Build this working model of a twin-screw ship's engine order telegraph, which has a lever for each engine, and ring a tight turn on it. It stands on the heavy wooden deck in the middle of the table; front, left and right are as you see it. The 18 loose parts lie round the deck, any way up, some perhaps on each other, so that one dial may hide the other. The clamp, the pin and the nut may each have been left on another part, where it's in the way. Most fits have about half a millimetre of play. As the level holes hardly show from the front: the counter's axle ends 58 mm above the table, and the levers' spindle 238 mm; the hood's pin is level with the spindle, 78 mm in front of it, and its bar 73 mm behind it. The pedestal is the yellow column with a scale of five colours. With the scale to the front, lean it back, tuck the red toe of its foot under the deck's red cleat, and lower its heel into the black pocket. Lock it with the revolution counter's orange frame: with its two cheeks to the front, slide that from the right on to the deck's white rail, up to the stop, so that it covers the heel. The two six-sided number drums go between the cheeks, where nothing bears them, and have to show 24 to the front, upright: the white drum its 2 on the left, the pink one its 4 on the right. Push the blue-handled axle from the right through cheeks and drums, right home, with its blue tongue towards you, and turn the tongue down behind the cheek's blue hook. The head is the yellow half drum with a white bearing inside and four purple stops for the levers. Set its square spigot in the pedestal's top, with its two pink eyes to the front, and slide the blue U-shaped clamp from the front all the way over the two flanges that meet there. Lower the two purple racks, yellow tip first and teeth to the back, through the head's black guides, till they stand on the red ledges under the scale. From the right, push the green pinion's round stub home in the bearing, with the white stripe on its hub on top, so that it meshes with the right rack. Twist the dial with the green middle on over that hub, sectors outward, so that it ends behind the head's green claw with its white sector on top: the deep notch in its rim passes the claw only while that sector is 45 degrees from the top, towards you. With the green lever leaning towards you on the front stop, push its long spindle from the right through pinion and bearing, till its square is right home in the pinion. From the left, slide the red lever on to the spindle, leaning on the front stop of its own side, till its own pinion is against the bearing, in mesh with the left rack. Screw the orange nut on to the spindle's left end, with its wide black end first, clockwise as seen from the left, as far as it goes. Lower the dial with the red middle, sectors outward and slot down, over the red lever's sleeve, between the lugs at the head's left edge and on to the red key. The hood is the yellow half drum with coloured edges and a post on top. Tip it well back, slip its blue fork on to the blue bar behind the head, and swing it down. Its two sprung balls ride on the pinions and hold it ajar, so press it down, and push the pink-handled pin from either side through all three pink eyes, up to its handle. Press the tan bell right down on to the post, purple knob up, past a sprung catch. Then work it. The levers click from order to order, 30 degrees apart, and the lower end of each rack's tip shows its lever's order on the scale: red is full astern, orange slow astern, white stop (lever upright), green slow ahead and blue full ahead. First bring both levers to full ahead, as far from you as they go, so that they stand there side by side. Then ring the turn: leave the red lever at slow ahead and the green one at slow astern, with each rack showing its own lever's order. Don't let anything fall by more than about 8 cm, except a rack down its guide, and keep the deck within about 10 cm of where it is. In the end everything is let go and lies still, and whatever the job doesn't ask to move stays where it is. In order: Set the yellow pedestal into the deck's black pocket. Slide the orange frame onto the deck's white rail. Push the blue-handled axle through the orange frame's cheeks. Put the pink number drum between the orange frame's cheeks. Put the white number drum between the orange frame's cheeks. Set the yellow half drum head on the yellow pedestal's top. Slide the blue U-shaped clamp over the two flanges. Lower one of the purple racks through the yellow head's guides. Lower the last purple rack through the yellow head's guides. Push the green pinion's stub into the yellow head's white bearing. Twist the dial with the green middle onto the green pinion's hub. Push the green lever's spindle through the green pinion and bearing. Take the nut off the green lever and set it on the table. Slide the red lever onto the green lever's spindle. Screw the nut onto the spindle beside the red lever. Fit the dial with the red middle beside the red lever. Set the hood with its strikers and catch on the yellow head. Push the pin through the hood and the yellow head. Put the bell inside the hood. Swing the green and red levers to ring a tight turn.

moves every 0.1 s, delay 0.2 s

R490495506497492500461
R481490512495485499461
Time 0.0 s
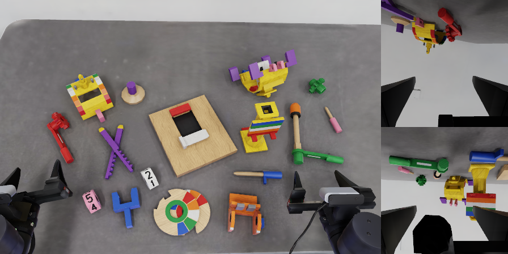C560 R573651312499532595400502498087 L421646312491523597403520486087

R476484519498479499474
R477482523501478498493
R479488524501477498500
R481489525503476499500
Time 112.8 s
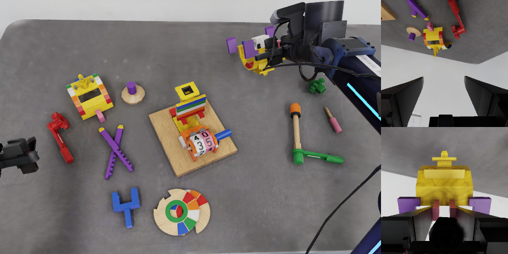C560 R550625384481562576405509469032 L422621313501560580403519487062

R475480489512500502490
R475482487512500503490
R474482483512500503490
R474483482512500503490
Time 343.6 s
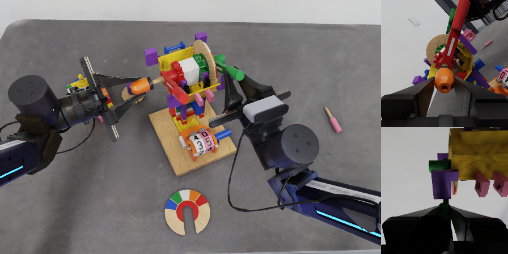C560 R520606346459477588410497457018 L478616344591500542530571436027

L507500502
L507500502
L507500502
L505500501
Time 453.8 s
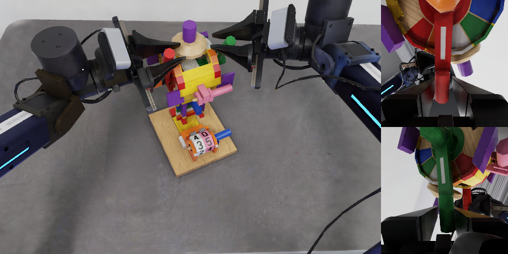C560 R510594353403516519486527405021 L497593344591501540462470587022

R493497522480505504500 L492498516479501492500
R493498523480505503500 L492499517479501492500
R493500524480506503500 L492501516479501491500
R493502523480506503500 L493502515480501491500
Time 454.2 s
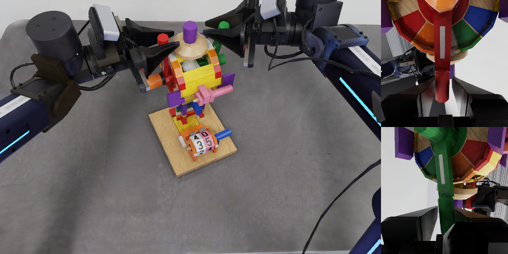C560 R507593359403516518482501402021 L494591351591501541459496591022

R493504524480506504500 L493502517480500491500
R493505524480506504500 L492502518480500491500
R493507524480506503500 L492504517480500491500
R494510524480506503500 L492505516480500491500
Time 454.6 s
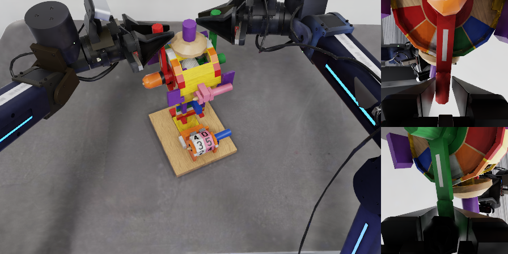C560 R503593366403516517479475405021 L492592357592501540461524589022

R495511522480506503500 L493505515481501491500
R495513522480506503500 L493506515481501491500
R495513520481506504500 L493507514481501491500
R495512518481505504500 L494508513481501491500
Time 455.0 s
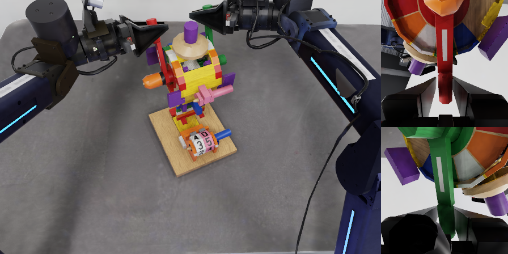C560 R500597373403516517477451416021 L489595363592501540464550579022

R496513517481505504500 L494510513481500491500
R497515517481505503500 L494511513481500492500
R499509513488504502500 L496506508488500495500
R500508511490504502500 L496506507489501495500
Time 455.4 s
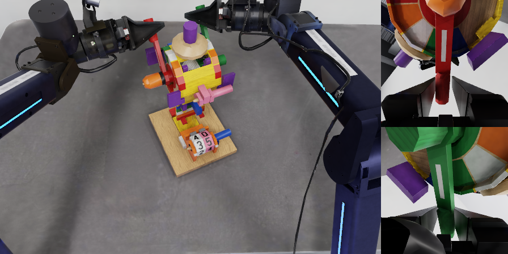C560 R498602378403516517477430433021 L487599368592501540471571564022

R500508510490505502500 L497506506489501494500
R499509511489505502500 L496508507489500495500
R499508509493503501500 L497504504494500497500
R499506506497502500500 L498504503495501497500
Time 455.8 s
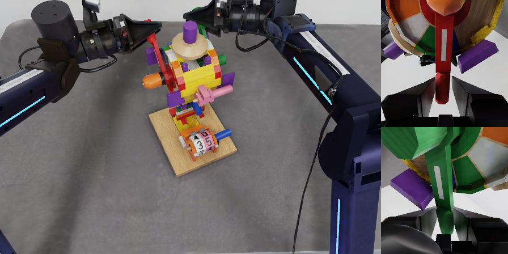C560 R498605380403516518477420445021 L486602370592501540476582552022

R499503503 L498504503494501496500
R500503503 L498506504492501496500
R500503504 L498507504492501496500
R499503504 L498506503493501497500
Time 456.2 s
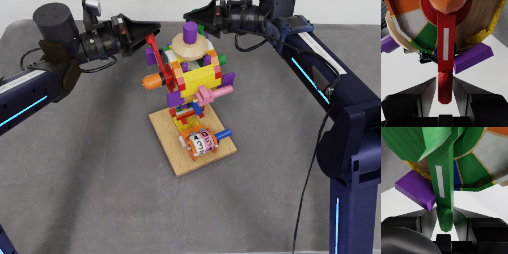C560 R498606381403516518477417449021 L485604372592501540480587544022

R500503503 L498504502496500498500
R500502502 L499504502
R500502502 L499503502
R500501501 L499503502
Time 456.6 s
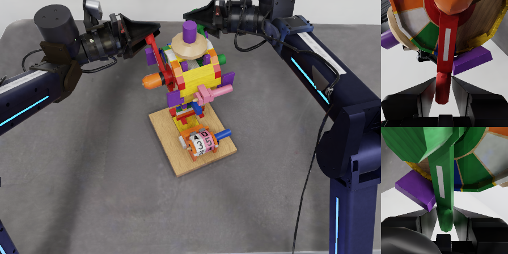C560 R497606382403516519477417449021 L485604372592500539483591539022

L499503502
L499503501
L499503501
L499502501
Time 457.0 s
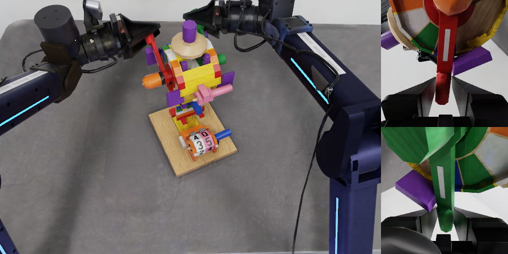C560 R497606382403516519476417449021 L485605372592500539484591538022

L499502501
L499502501
L499502501
L499502501
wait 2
R500501501
R499501502500499499500 L499501502
R499498501502498498500 L499499501502499502500
R500496499505498498500 L500496499505499503500
R501494498507498499500 L501494497507499503500
R502492497509498499500 L502493497508500503500
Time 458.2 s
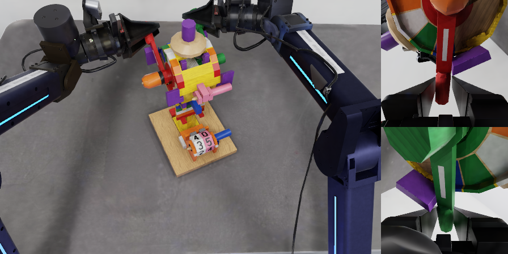C560 R497607382403518518475418448021 L485605373592501539483590540022

R503486494514498498500 L503487494513500505500
R504481490519497497500 L505482491518500507500
R506476487523496497500 L506479488521500508500
R506474485524495497500 L508477486523500508500
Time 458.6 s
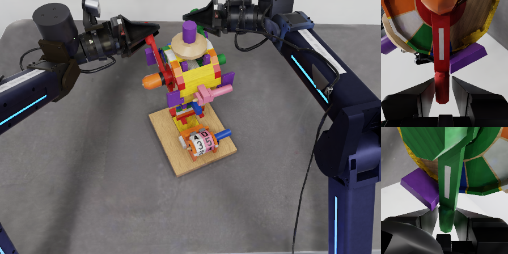C560 R498606381404519519474425440021 L485604372592502540477585547022

R506475483525495497500 L509477484524501508500
R506475481525494498500 L509477484524501508500
R506476478525494498500 L510478482524502508500
R506477477525493498500 L510479481524502508500
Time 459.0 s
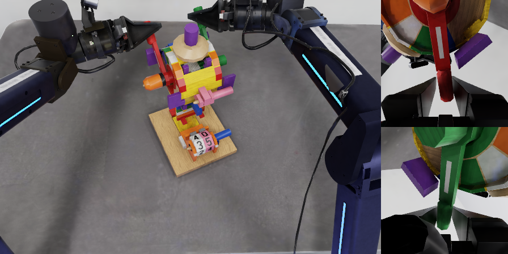C560 R500601377404520520472444422021 L486600369591503542468570564022

R507478476525493497500 L508484486517502505500
R507480475525493497500 L505488492509501502500
R507484474525493498500 L503491495505501500500
R507486474524493498500 L503491496504501499500
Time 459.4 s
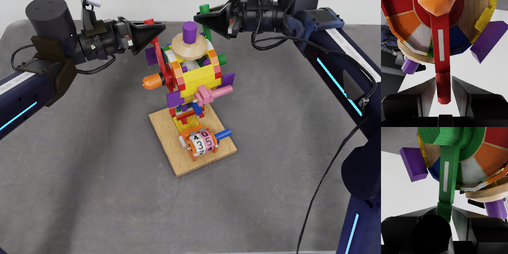C560 R503597371404520521473468409021 L488596364591503541464552577022

R507486474524493498500 L503491496504501499500
R506487473524492498500 L503490496504501499500
R506489473525492498500 L502492496503500499500
R506492475524493498500 L502494497
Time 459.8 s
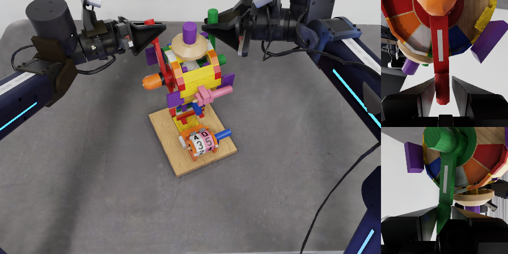C560 R507596364405520522476494403021 L489596364591503540464551578022

R504491483517495499500 L501496499
R503492485516495499500
R503493484515494499500
R502493483515494499500
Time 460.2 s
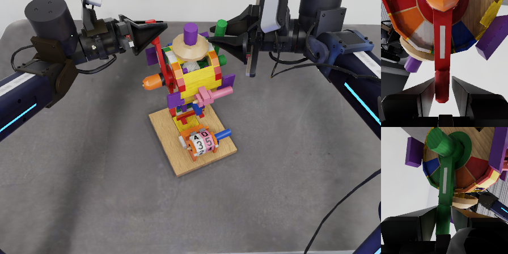C560 R510596358404520522481517403021 L489594363592501540465549579022

R501492486511495500500
R500492487509495501500
R500493487510495501500
R501493487511495501500
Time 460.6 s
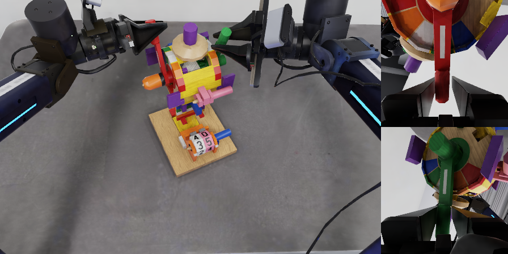C560 R511598354405520522484531406021 L489594363591501540464549579022

R501493487511495500500
R501493487510495500500
R500492490507496501500
R499491492504496502500
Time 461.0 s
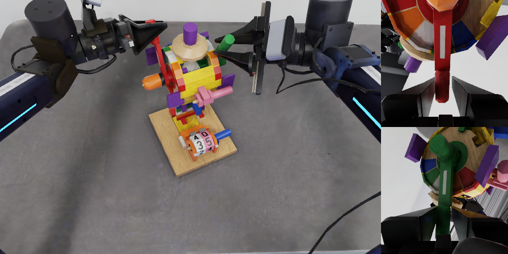C560 R512599352404519522487540409021 L489594363591501540464550579022

R499490494503497502500
R499490494503497502500
R499490495502498502500
R499490495502498502500
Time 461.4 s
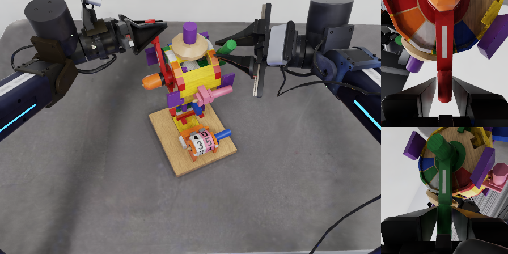C560 R512599351404519522489543411021 L489594363591501540464550579022

R499492496
R499496497
R500498499
R500498499
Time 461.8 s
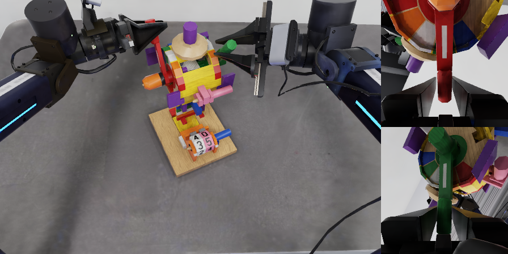C560 R512597350404518520489545411021 L489594363591501540464549579022

hold
hold
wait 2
R500500500500500500513 L500500500500500500513
R500500500500500500513 L500500500500501500513
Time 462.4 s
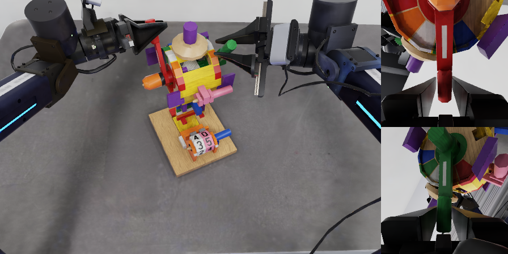C560 R512597350404517520489545411021 L489594363591501540464549579022

R500500500500500500508 L500500500500501500508
hold
L501502499
L501502500
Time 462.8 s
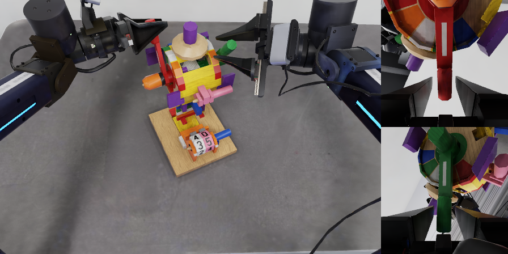C560 R512597350404517520489545411033 L489594363591501541464549579034

L501502500
R507498499499500501500 L494502496
R514497497498501502500 L486501492499500500500
R518497495 L481500491
R518499496 L483499491
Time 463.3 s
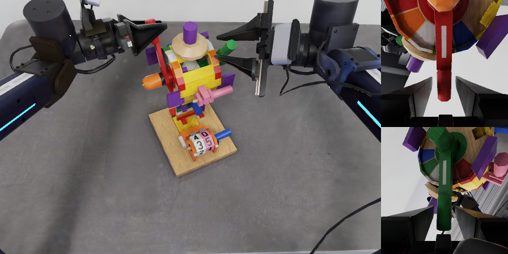C560 R513596349403516520489544411033 L488595362592501540465550579034

R515500496 L487500492
R509502498 L493500495
R507502498 L494500496
R507501498 L493500496
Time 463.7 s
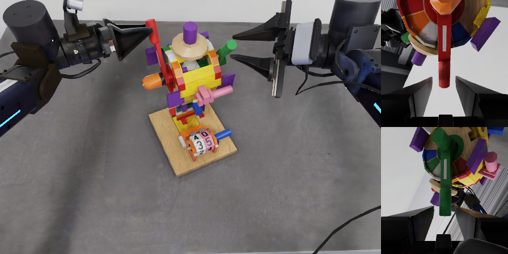C560 R519595348403515521487543411033 L482594360592501540465550579034

R509500498 L492500496
R508500498 L493499496
R508499498 L493500496
R508498498 L493500496
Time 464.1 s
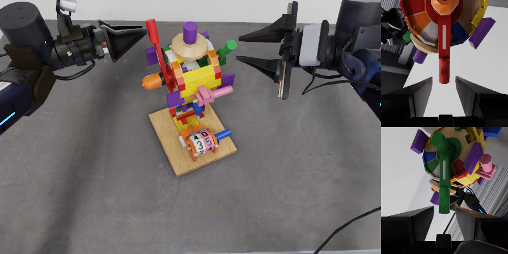C560 R522595348403516521487542410033 L479594359592501540465550579034

R506499499 L495500497
R502500499 L498499498
hold
hold
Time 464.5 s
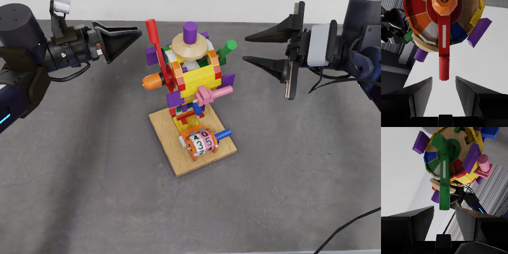C560 R525594347403516521487543410033 L477594358592501540465550579034

hold
hold
hold
hold
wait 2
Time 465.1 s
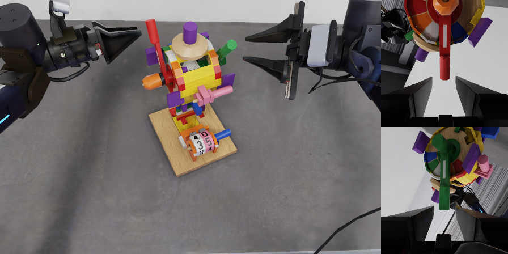C560 R525594347403516521488543411033 L477594358592501540465550579034

hold
hold
hold
hold
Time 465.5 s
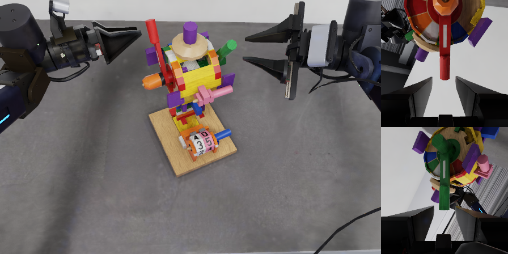C560 R525594347403516521488543411033 L477594358592501540465550579034

hold
hold
hold
hold
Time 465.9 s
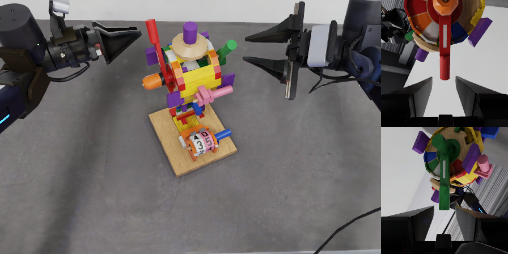C560 R525594347403516521488543411033 L477594358592501540465550579034

done
